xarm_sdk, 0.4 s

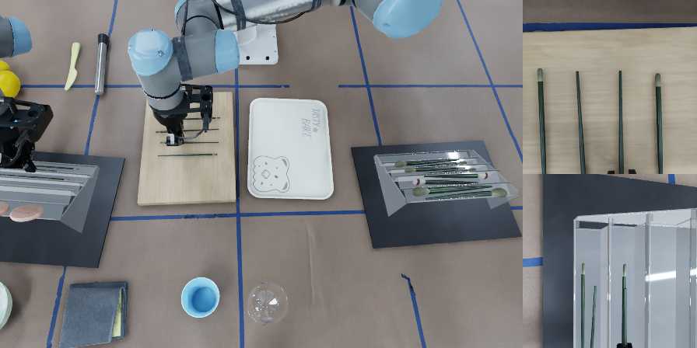R 486 -491 69, 26 -3 -96, 96 -10 26, 3. L 401 -154 43, 0 0 -100, 100 -1 0, 15. Camera 847 -13 808, -40 8 -91, 6 100 6
right.set_servo_cartesian([486.5, -490.6, 69.2, 164.7, 0.3, 83.7])
right.set_gripper_position(33)
left.set_servo_cartesian([401.0, -154.4, 43.4, -179.8, -0.2, 89.4])
left.set_gripper_position(144)

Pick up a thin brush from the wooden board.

right.set_servo_cartesian([486.8, -489.5, 61.0, 164.7, 0.3, 83.7])
right.set_gripper_position(1)
left.set_servo_cartesian([401.5, -155.8, 38.3, -180.0, -0.1, 89.5])
left.set_gripper_position(142)
